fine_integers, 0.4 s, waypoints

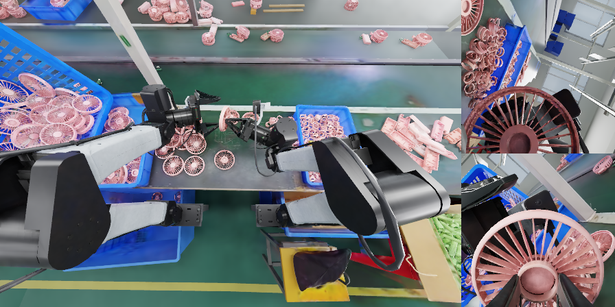R 318 -1 164, 44 90 3, 62 -27 -74, 26. L 344 47 175, 33 -93 -18, 39 -4 92, 98. Camera 50 -5 554, 35 0 -94, 1 -100 0
31763,-88,16405,-16003,-2351,-9367,2551,34445,4663,17522,16483,5992,-133,9754

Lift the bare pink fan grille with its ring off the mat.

31961,-162,17588,-15752,-2569,-9794,0,33926,4475,17601,16261,5810,-412,9820
